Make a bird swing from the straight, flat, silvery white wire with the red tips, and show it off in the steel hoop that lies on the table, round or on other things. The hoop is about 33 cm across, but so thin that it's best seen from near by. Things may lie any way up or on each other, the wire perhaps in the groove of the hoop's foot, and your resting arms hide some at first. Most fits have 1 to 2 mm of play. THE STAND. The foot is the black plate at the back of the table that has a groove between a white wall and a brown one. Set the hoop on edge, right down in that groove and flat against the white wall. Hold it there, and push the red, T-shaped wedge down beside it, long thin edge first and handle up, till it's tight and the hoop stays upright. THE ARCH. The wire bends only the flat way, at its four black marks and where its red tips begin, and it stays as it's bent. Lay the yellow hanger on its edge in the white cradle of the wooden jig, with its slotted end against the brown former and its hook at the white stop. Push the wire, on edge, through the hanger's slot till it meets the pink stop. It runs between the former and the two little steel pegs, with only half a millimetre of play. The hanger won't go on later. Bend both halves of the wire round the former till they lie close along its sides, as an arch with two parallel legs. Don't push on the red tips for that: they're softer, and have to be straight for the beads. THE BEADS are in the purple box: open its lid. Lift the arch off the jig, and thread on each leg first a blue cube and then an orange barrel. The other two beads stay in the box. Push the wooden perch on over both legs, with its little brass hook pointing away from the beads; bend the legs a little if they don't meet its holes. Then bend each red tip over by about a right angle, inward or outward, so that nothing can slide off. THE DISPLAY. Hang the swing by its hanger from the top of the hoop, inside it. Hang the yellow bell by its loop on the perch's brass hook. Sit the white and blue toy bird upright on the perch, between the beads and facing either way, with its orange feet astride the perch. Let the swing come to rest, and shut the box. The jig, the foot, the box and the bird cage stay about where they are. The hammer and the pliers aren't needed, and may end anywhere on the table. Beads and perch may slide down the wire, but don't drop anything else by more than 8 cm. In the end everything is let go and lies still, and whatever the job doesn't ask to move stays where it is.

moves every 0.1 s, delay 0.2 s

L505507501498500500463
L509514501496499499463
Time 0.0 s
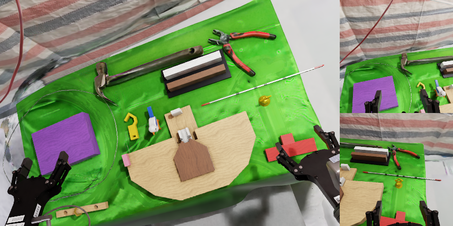C575 R526643260464555575591502542070e575560150 L408616249487556582599499516070e432568116

L522532503490498498475
L530546505485497497493
L538551508484497496500
L537551509485497496500
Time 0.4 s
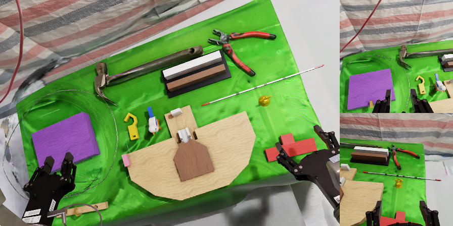C575 R526643260464555575591502542070e575560150 L413626249485564575598500519035e435571120

L538551508485497496500
L536551507484497497500e513514541
L530544509487498497500e504511538
L521536510490499498500
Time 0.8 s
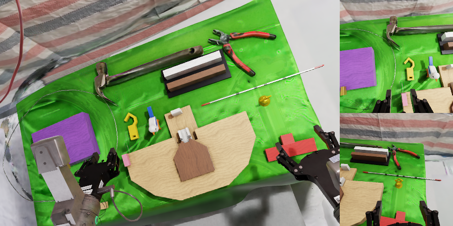C575 R526643260464555575591502542070e575560150 L427647251486580558597499524034e443578134

L510525510495499499500
L504518510
L499509506e487503508
L500503502e488502503
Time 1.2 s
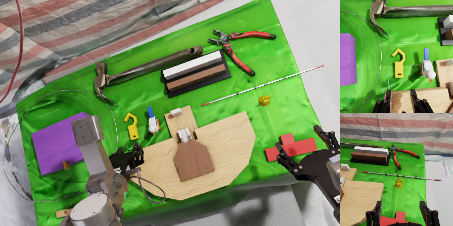C575 R526643260464555575591502542070e575560150 L434660255487587548596500526034e444581146

hold
hold
hold
hold
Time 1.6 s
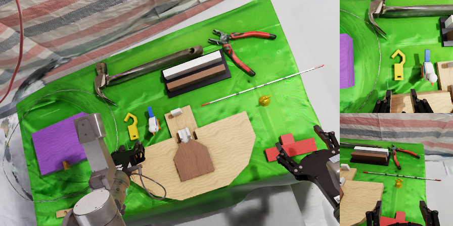C575 R526643260464555575591502542070e575560150 L434661256487587548596499526034e442581148

L498508505
L496516509
L497519510
L497518510e486502516
L498516510e484502515
L496514509
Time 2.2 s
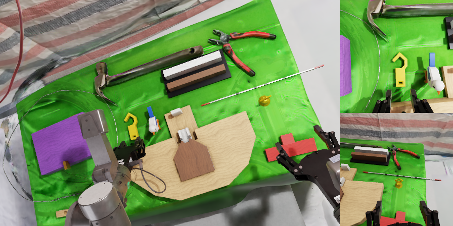C575 R526643260464555575591502542070e575560150 L433667259487587548596499527034e440582152

L498510507
L500508504
L501504503
L502501501e493500502
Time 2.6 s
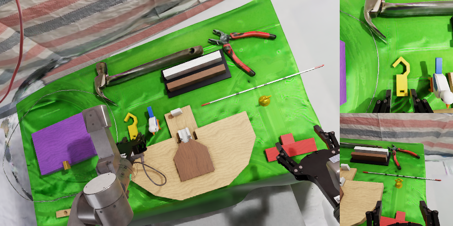C575 R526643260464555575591502542070e575560150 L431672261487587548596500527034e436582157

L502499501e493500500
hold
hold
hold
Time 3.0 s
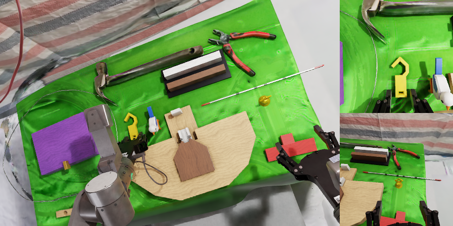C575 R526643260464555575591502542070e575560150 L432673262487587548596499526034e434582158

hold
L500500501501500500466
L500500500501500500466
L500501499500500500478
L500501498500500500481
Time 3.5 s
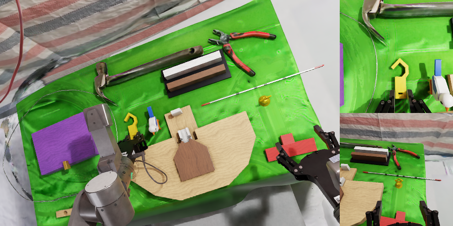C575 R526643260464555575591502542070e575560150 L431673262487586549596499527019e434582158

L501501499500500500481
L501501499499500500481
hold
hold
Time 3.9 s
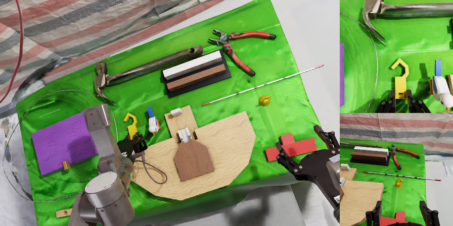C575 R526643260464555575591502542070e575560150 L431673262487586549596500527019e434582158

hold
hold
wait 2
R497499500502496498460 L500497499
R494499499505492496460 L500492499
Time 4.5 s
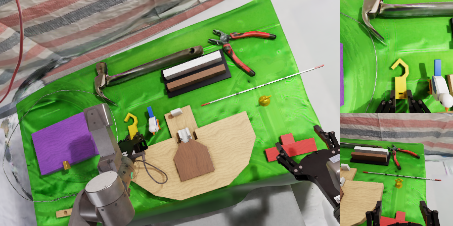C575 R526643260464555575591502542070e576559150 L432673262487586549596500527019e434582158

R487498498510483491467 L501478499501501499490
R482497496514476487487 L502468499e491499486
R479496496516473486500 L510460496503501494490e489498478
R479497496516472486500 L521456493505503490490
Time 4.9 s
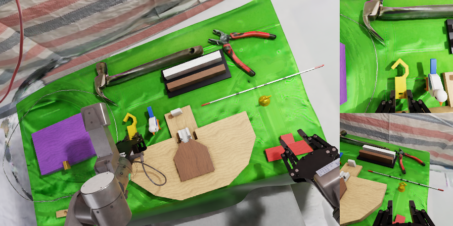C575 R521641259454549574579485560027e580560154 L432666261488587548596499526019e434582154

R480496497516472485500 L527456488506504486490
R481496498516473485500 L529459485506505484490
R480495498516473486500 L532465483506506481490
R480495498516473486500 L536470481507506479490
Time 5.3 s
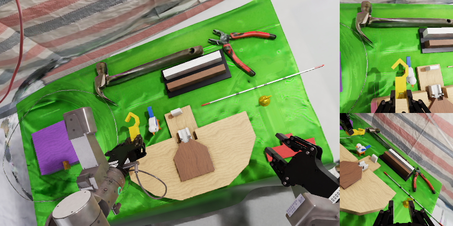C575 R513640257438545564549459576027e588560162 L441651259504584554596482521019e431581145

R480495498517472486500 L539480478506506478490
R480495498516472486500 L542488476506507477490
R480496498516473486500 L540504477505507478490
R479493499517473486500 L537518478504507479490
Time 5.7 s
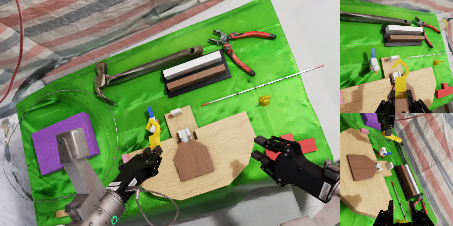C575 R505638255424545547508434575027e594560173 L457640252534572560587452509019e427577134

R479493499517472486500 L527522482501506486490
R479492499517472486500 L515518488500504492490
R479493499517472486500 L507506497501502496490
R478492499517472487500 L502503499
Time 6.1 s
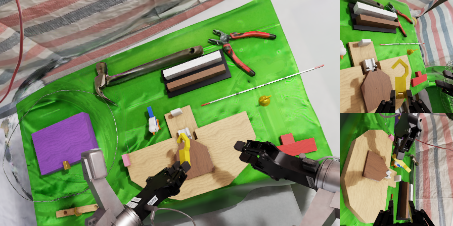C575 R497637253419552527467421552027e597560185 L470645245555558560573431499019e423576131

R479492501517473487500
R479492501517473487500
R478495501515476489500
R477498502514479490500
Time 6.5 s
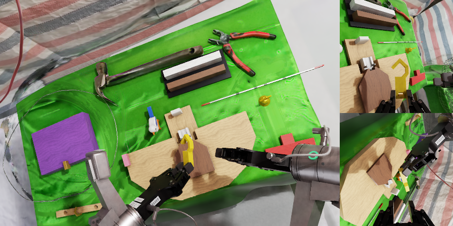C575 R490636251423564509438423514027e596562197 L471647245557556560571430498019e423576132

R480502502508489495500
R483505502503497499500
R492506501
R496502500
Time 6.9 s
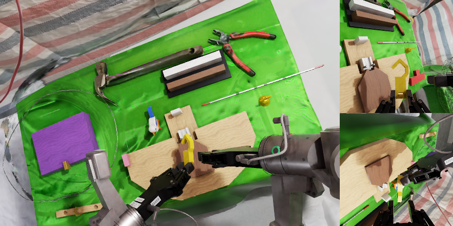C575 R482637251430571503429430487027e591565206 L472646245557556560571430498019e423576132

hold
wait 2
R492508502500500502500
R485515503500500504500
R483517502
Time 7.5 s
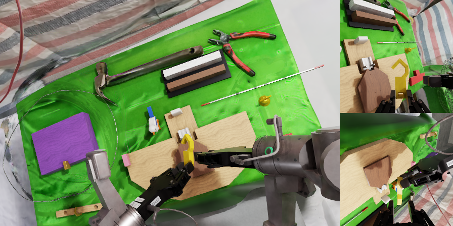C575 R480638251429571503430430487027e589566206 L472646245557556560571430498019e423576132

R483516501
R486511501
R490507501
R496503501
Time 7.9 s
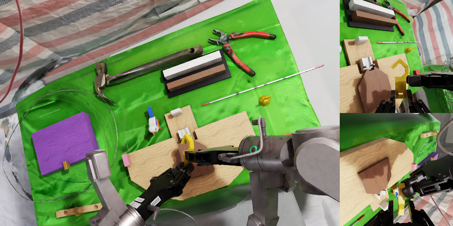C575 R474645251427569503432428487027e584570207 L472646245557556560571430498019e423576132

hold
hold
hold
R500499500500499500473
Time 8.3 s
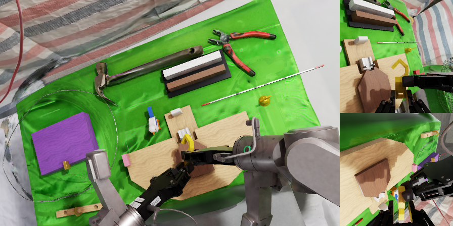C575 R473645251427569503432428487027e582571207 L472646245557556560571430498019e423576132

R500500500500499500473
R500500500500500500484
R500500500500500500490
R500500500500500500490
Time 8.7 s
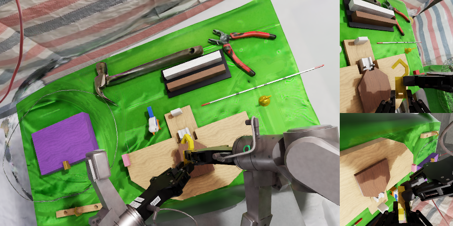C575 R472645251427568502432428487011e582571208 L472646245557556560571430498019e423576132

R500500500500500500490
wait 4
L500500499500500500514
L500500499500500500513
L500500500500500500512
hold
hold
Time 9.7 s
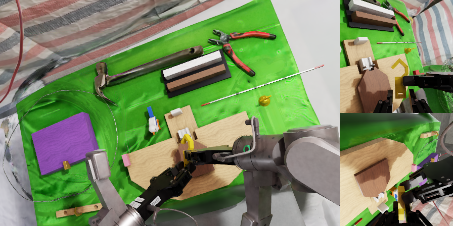C575 R472645251427568502432428487011e582571208 L472646245557556560571430498030e423576132

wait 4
L497498497
L494495494
L487489488
L482484483
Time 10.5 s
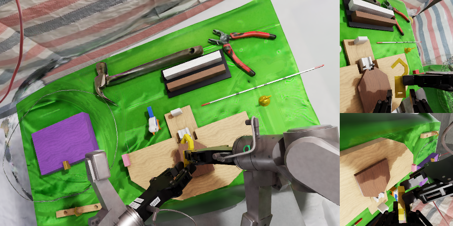C575 R472645251427568502432428487011e582571208 L471645244557556560571430498032e422575130

R499501502500499496490 L481486485
R498503504500498492490 L484490489
R493503511501496485490 L467492494
R490505516502494479490 L448492497
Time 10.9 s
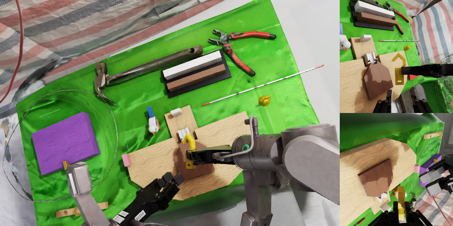C575 R473647252430572502429431487011e580572209 L465641239557556560571430498032e418571125

R485503520502493477490 L451495500
R485504520502493476490 L468497500
R485504520502493476490 L487499499
R485504519502493477490 L494501499
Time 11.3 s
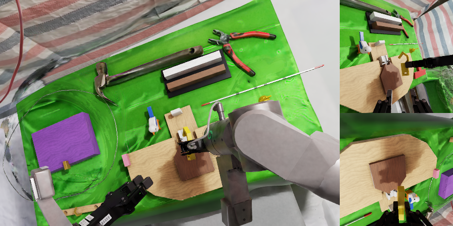C575 R471651258461592499410462478011e563575217 L449637237558555560571429497032e411568123

R486504518502494478490
R487505517502494479490
R490506512501496486490e463481528
R494507508501498492490e479483524
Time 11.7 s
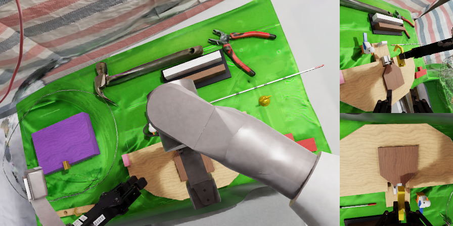C575 R467654264493600500405493469011e543573227 L448637237557556560571430497032e410567123

R502512508502499495490
R500515503
R500510500
R501503500e500497505
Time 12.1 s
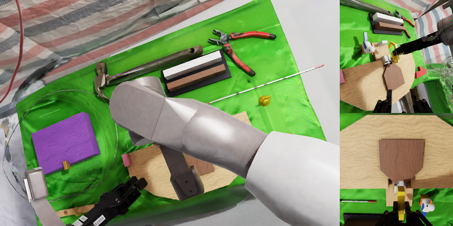C575 R465659266500600501405500467011e534569232 L448637237557556560571430498032e410567123

Re501497505
R502499503
R501500502
hold
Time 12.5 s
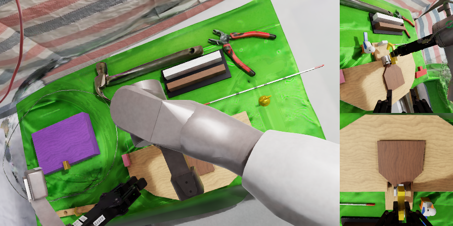C575 R465659266500600501405501467011e533568233 L448637237557556560571430498032e410567123

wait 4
R500502501499500501490
R500505502
R501505502498500501490
R500505500
R498505499
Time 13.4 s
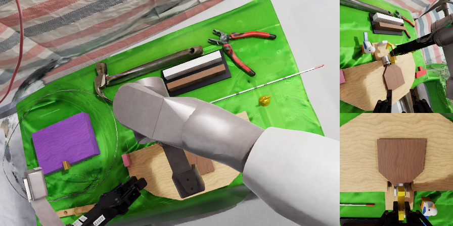C575 R465661266499600500405499468011e533568234 L448637237557556560571430498032e410567123

R498504499e499495507
R499504499e499494507
R501506501
R501506499
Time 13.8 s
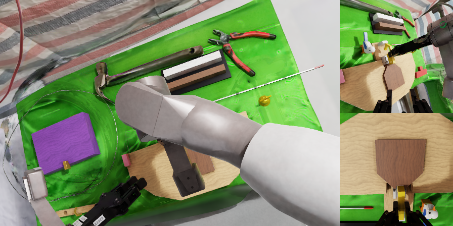C575 R465663266498600498405498467011e532566235 L448637237557556560571430498032e410567123

R500505499
R500505499
R500505499
R500503499
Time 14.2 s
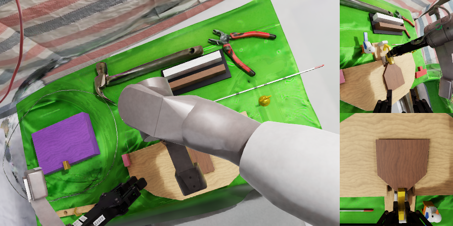C575 R465665266498600498405498468011e532566236 L448637237557556560571430498032e410567123

hold
hold
R500500500
hold
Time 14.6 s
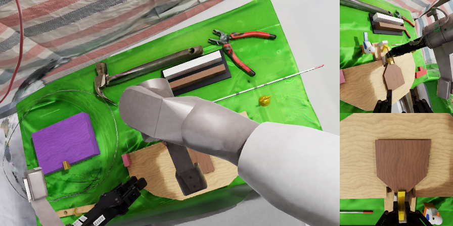C575 R465666266498600498405498468011e531566236 L448637237557556560571430498032e410567123

hold
hold
R500500500500500500514
R500500500500500500514
R500500500500500500512
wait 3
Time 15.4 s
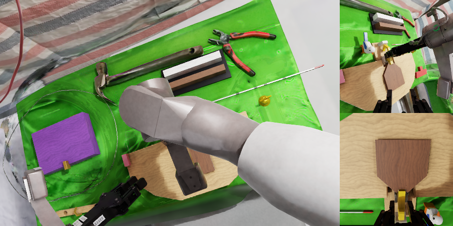C575 R465666266499600498405498468024e531566236 L448637237557556560571430498032e410567123

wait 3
R500496500
R500492500
R502482500500501500500
R504475501500503500500
R513477507500510501500
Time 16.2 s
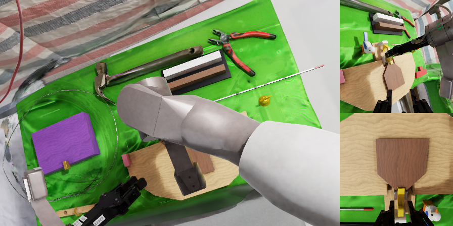C575 R466663266499600499405499468024e533566236 L448637237557556560571430498032e410567123

R524483511500517501500e530499506
R538488516499526500500e538498506
R546489522500530499500
R548493524500532499500
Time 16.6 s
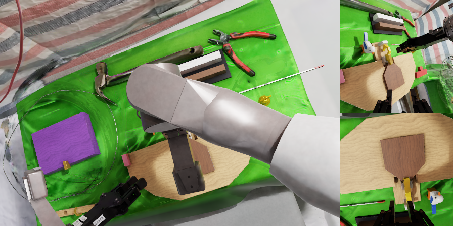C575 R474654270498600498400498491024e544567237 L448637237557556560571430498032e410567123

R548497521500532499500
R548499520500533499500e533495500
R548501520499533500500e532492502
R549503523500532499500
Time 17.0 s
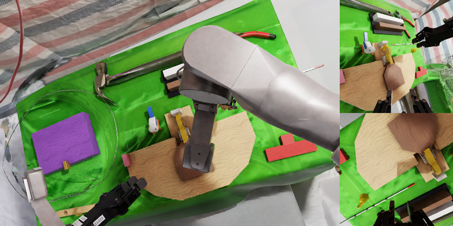C575 R489652279498600499405499532024e555567237 L448637237557556560571430498032e410567123

R548504523500532499500
R548509520500532499500
R549512521500533499500e517494500
R547516519499532499500e513493502
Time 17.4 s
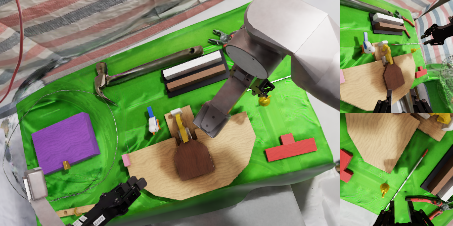C575 R507653289499600500430499571024e565565236 L448637237557556560571430498032e410567123

R547516521500530498500
R531515514500520499500
R517515506499510500500
R505516500499503500500
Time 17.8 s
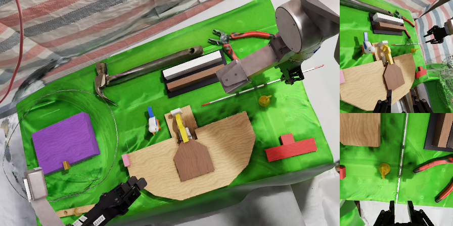C575 R524658298500600501465499594024e569563236 L448637237557556560571430498032e410567123

R500515499
R498508499e498498504
R499503499e501497504
R502500502
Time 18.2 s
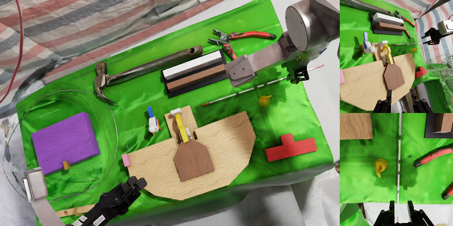C575 R527664298500600500470500596024e567564236 L448637237557556560571430498032e410567123

R502500502
hold
hold
hold
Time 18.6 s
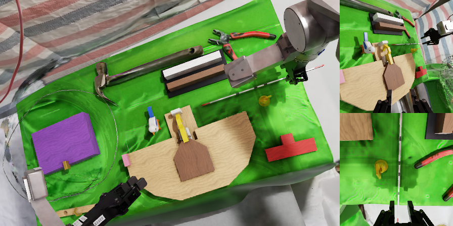C575 R527664298500600500470500595024e567563237 L448637237557556560571430498032e410567123

hold
R501506498500500500487
R502513497500500500487
R501519496500500500491
R500521496
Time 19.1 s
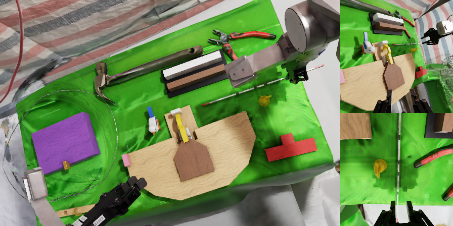C575 R528666299500600501470500596013e566564237 L448637237557556560571430498032e410567123

R500517496
R499511498
R499505500
R499502500
